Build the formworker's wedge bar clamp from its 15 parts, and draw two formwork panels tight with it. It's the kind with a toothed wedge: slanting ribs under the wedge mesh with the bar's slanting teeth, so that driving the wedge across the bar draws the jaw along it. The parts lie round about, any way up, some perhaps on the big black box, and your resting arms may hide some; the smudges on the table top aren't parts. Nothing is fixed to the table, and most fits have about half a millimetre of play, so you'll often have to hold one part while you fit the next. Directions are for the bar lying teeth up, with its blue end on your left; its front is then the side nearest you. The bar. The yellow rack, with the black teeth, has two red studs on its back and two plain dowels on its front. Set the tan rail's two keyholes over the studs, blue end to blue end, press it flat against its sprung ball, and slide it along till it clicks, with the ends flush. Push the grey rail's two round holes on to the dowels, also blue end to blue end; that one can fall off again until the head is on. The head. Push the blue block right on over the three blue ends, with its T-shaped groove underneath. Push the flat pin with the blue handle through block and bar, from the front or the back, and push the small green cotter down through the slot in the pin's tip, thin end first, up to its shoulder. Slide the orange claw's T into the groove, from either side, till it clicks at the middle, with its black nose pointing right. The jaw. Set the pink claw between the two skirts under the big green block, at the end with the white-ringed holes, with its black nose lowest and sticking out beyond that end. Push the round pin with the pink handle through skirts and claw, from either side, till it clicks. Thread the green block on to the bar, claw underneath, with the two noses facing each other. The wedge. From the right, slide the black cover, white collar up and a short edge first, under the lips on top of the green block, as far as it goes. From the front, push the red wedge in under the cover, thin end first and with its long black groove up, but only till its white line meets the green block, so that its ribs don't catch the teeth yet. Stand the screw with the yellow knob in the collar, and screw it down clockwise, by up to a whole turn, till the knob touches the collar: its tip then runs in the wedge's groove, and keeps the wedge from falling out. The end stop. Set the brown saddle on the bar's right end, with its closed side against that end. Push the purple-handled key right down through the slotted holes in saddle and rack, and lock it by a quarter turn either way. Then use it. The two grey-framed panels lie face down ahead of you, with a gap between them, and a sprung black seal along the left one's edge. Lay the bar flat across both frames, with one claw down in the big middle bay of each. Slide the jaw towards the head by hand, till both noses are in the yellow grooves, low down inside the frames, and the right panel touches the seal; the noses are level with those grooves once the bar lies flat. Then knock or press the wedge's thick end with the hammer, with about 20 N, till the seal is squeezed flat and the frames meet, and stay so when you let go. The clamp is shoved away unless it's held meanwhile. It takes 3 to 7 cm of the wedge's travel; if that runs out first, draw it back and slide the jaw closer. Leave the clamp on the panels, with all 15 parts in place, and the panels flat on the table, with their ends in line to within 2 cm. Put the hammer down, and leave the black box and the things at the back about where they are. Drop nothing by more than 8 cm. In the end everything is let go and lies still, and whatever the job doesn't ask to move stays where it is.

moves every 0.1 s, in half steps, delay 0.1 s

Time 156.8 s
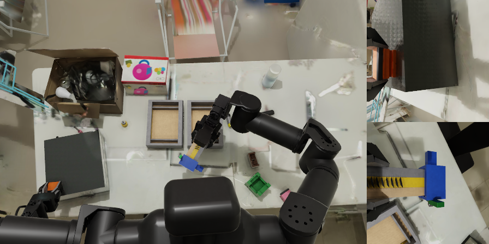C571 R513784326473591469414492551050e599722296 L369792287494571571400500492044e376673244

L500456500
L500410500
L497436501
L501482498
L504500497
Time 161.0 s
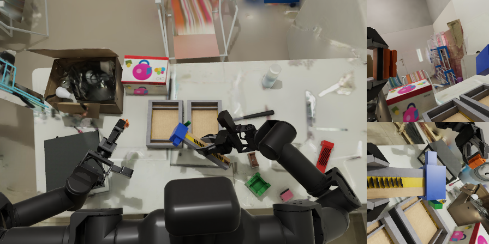C571 R512778321416555502533547582050e612739260 L442757339542511590473596501044e375696242

R497496494487522507490 L561498522504506475490
R498496492487524507490 L564500521504506472490
R497494494489520508490 L558500515503506474490
R498496492487522507490e474528456 L557502513503508474490
R498496495485528508490e464534449 L566504513503510470490
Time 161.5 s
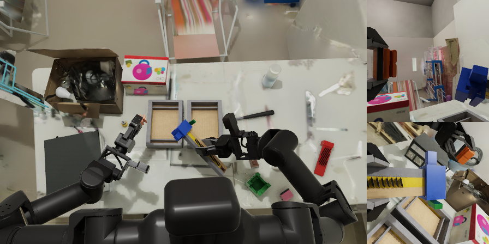C571 R512777320415552513545556570050e609743252 L457757343547499588494600504044e379712244

R495494493487520507490 L549504511503508477490
R498496492487522507490 L549506506502510476490e530558503
R498494495484530509490 L560510503501512469490e541568504
R497498494489518508490 L538508502503506479490
R497496494489520508490 L534512500500508479490
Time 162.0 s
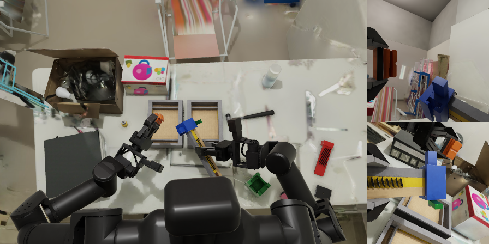C571 R512777319418550527557566549050e601750240 L473758344554483582521598506044e388729246

R497492496485530508490 L550514495500516470490
R494494490481532510490 L558520490500518466490
R496494491483534511490 L551522489502518467490
R496494491484532509490 L548520487501518469490
R497496489484526509490 L541518491498514474490
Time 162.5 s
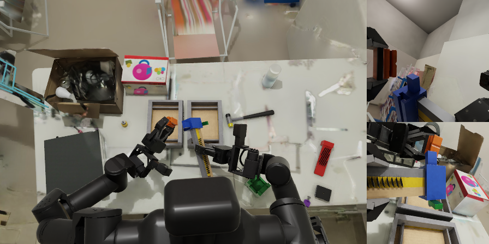C571 R512776319425551542563574523050e592753228 L485761342559467574547588502044e397739250

R496494491489520508490 L532514495500510479490
R497496494492516507490 L524514502500506488490
R494496494493512505490 L519514508
R496496495494510503490e509492487 L517510507500502496490
R494494494495508504490e518490492 L514508503
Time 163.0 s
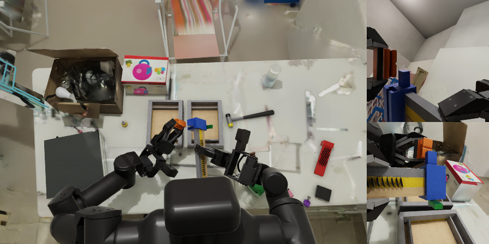C571 R512775319430552550562578506050e585753219 L493765341559460570558582498044e405745255

R494500490496504503490 L511508504
R493498492496504503490 L509506505
R496496495496506503490 L511504504501502498490
R494496494495506504490 L511506504
R494498494497504505490e515494497 L508504502499502497490
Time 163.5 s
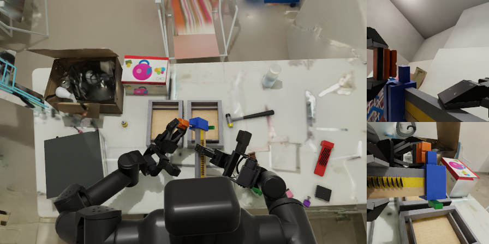C571 R513775318433552552561579499050e587752217 L496767342559459569559581498044e409747256

R493496496e520494502
R493498492
R494498494
R496498495
R496498495
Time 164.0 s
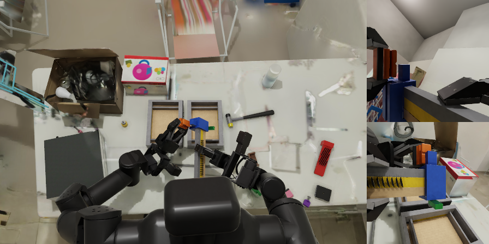C571 R512775318433552553560580498050e588751217 L496767343560458569559580497044e410747257

R495498497
R495498497
R495498497
R496498498
R496498498
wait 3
L500504500
L503510499
L504510497
L505506498
L504504500
L503504499
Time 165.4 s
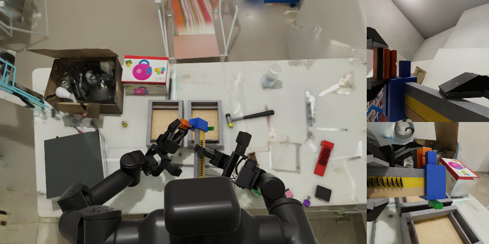C571 R512774318432552553560580498050e588751217 L497769343559458569560580497044e411748257

L504504497
L505504496
L502502496
L498504499
hold
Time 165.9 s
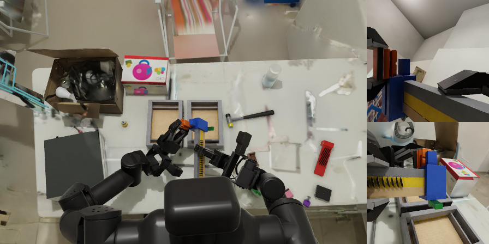C571 R512774318432552553560580498050e588751217 L497769342559458569560580497044e411748257

L500504500
L502502501
L501502503
L502500501
hold
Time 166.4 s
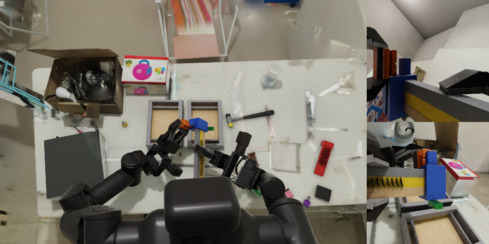C571 R512774317432552553560580498050e588751217 L497769343559458569560580497044e412748258

hold
L501500498
L504502497
L503504499
L503506499
L504508497
L501504498
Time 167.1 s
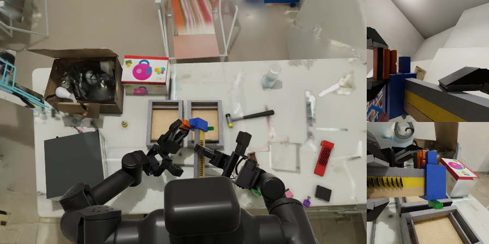C571 R512774318432551553560580498050e588751217 L498770343559458569560580497044e412749258

hold
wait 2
L505508498500500500508
L512516500
L516522500
L516520500
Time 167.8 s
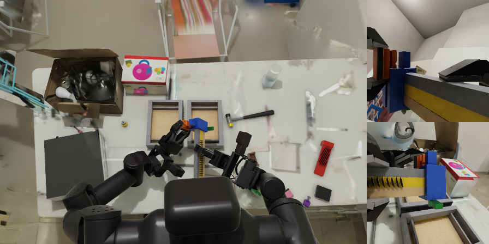C571 R512774317432552553560580498050e588751217 L500772342559458569560580497044e414750258

L512516500
L509512500
L507508499
L507508499
L507508499
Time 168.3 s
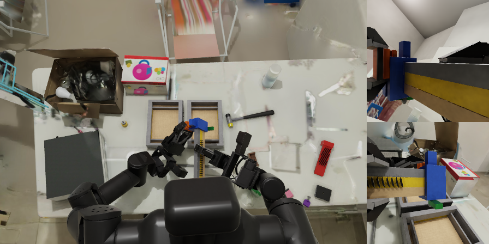C571 R512774317432552553560580498050e588751217 L502775342559458569560580497044e418751259

L507510499
L508512498
L510514499
L508510498
L508510498
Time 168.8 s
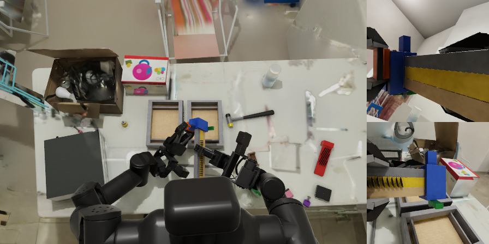C571 R512774318432552553560580498050e588751217 L503777342559458569560580498044e420752260

L508512498
L508512498
L507510499
L507510499
L505508498
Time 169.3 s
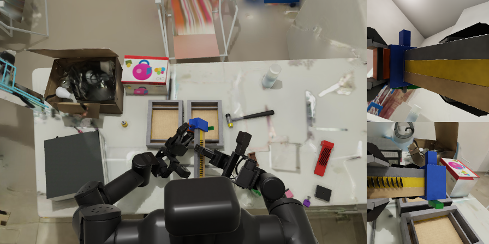C571 R512774318432552553560580498050e588751217 L505779342559458569560580497044e422753261

L503504499
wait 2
L498498499
L498496499
L498496499
hold
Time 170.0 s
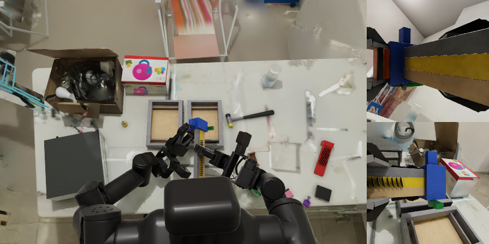C571 R512774317432551553559580498050e588751217 L505780342560458569560580497044e422753261

hold
hold
L500500500500500500515
L500500500500500500515
L500500500500500500511
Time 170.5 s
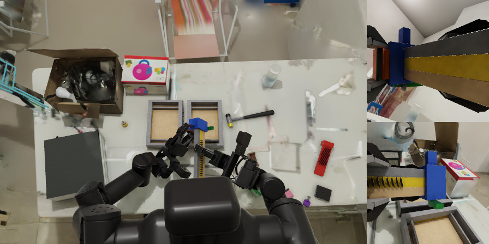C571 R512774317432551553559580498050e588751217 L505779342559458569560580497048e422753261

hold
hold
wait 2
L481512481
L462524461
L457534454
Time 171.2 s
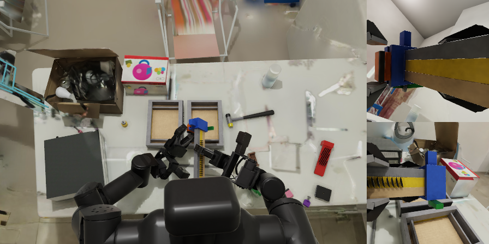C571 R512774317432551553559580498050e588751217 L504780341559457569560580498058e421753260

L457514488493494517500
Re513496505 L449498522490490531500
R486512497506488489490e521500525 L440476540494486533500
R470522493512474482490 L443476542493486535500
R477512497510482490490 L469482524497494519500
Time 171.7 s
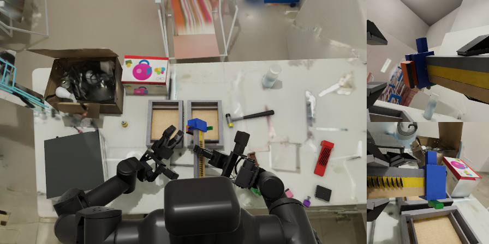C571 R510776317432554550564577503050e591751219 L490782342561476575541591496058e407746253

R479512500510484490490 L467482523498494517500
R470520497513476484490 L452486533493492530500
R476512498509482491490 L461484526496492520500
R478512499509482491490 L461484522497494519500
R474520497513476484490 L449492527492494527500
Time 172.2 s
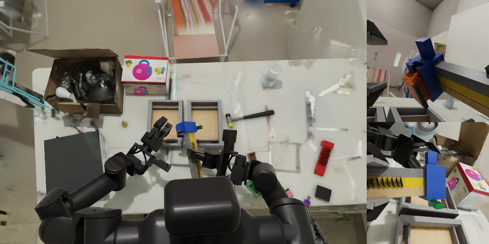C571 R505781317430557544570568522050e593753228 L481779348560492580522597493058e397739251

R477512497508482489490 L452488526497494521500
R479512497509482491490 L455486524496496520500
R474520497511478488490 L444494524492496527500
R477514497510482490490 L445486525497496523500
R476512498511482492490 L447490521497498523466
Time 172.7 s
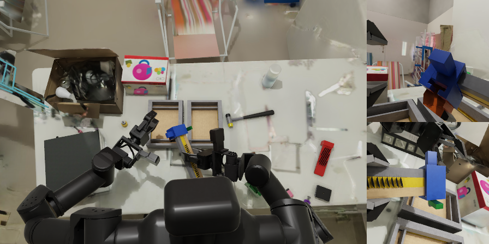C571 R499786316430561537571557541050e594754238 L468778354556511582500599487058e389729251

R476518498510478490490 L438494521493498526466e476466494
R477516497510480490490 L437490523497496523476e479468493
R478514499512480491490 L439492517495498522493
R475516496512476491490 L432498516492500527500
R476514498509478491490 L435492519496500525500
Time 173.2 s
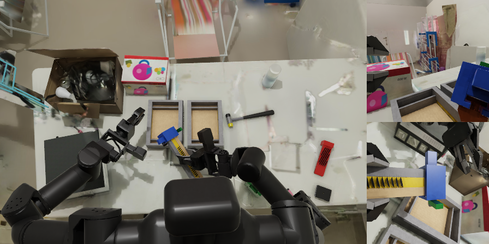C571 R493790315429564530567546559050e594753247 L452778358551528582479596480025e384721250

R478516499509480491490 L437494516494502524500
R475518500512478491490 L429500514492502527500
R477516497511478492490 L432496516494500524500
R476516498511478492490 L433496509494502524500
R475518500512476491490 L428498506492504527500
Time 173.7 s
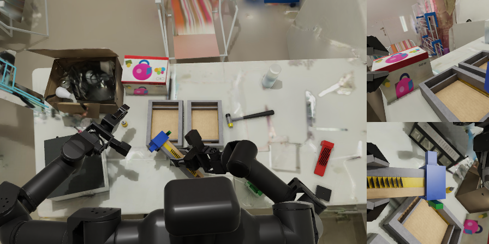C571 R488794314429567523558536573050e593752256 L438778361545543579460588475025e380712250

R478514499511480492490 L432496508491502525500
R475512500512480495490 L434496508492502523500
R471516498512476495490 L427498504491504525500
R476514498510478494490 L434498505492504523500
R473514499512478495490 L433498502491504525500
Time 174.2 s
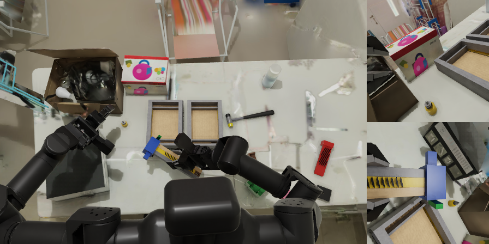C571 R482800314430570515542523588050e591750267 L420779361535560571439573469025e378705250

R470516500514474496490 L428504498490506527500
R474512497511478497490 L438500501493504521500
R474514502512478495490 L441504495490506522500
R469518499514472496490 L433510489486510526500
R475512500511478497490 L447504496489504519500
